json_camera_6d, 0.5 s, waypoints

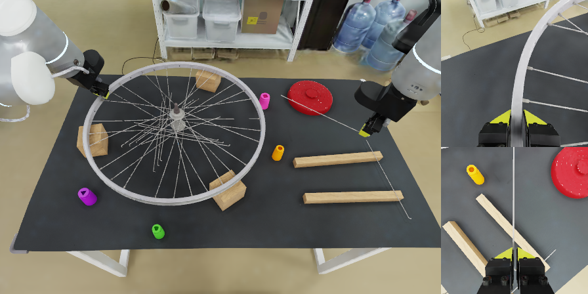R 408 -41 715, -7 51 86, 59 -67 45, 4. L -404 -180 877, 9 27 96, 93 33 -18, 14. Camera 722, 4 -56 -83
{"right": {"position": [0.408, -0.041, 0.715], "rotation": [-0.805, -0.538, 0.251, 0.589, -0.671, 0.450], "gripper": 0.004}, "left": {"position": [-0.404, -0.180, 0.877], "rotation": [0.365, -0.906, 0.216, 0.926, 0.330, -0.183], "gripper": 0.014}}

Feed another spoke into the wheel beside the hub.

{"right": {"position": [0.363, -0.092, 0.752], "rotation": [-0.965, -0.255, 0.064, 0.249, -0.808, 0.533], "gripper": 0.000}, "left": {"position": [-0.404, -0.180, 0.877], "rotation": [0.364, -0.906, 0.216, 0.927, 0.329, -0.182], "gripper": 0.000}}
